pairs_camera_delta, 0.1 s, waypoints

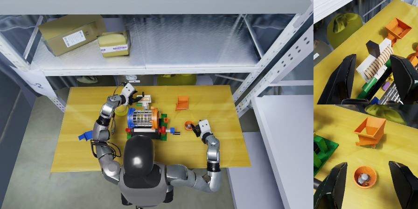R 227 108 995, -31 -53 79, 93 -35 13, 49. L -103 -54 979, 69 -25 68, 62 69 -37, 42. Camera 1116, 2 -46 -89

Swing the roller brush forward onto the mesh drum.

R: position x=+0 y=+10 z=+6 rotation rx=-3.9 ry=-4.1 rz=-1.6 grip=+1 | L: position x=+0 y=+0 z=+0 rotation rx=-0.2 ry=-0.1 rz=+0.1 grip=-1
